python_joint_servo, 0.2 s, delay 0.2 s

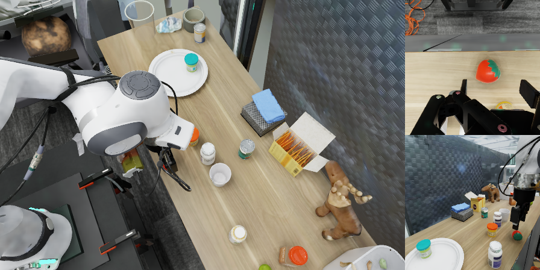R joints 0 -10 5 -154 0 145 4, 407 34 80, 0 0 -100, 0 100 0, 80. Camera 376 -274 813, 19 40 -90, 90 -44 0
arm.servo_j([-0.002, -0.182, 0.092, -2.687, 0.007, 2.524, 0.074])
arm.gripper.move(0.080)

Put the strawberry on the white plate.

arm.servo_j([-0.012, -0.038, 0.097, -2.699, -0.021, 2.680, 0.093])
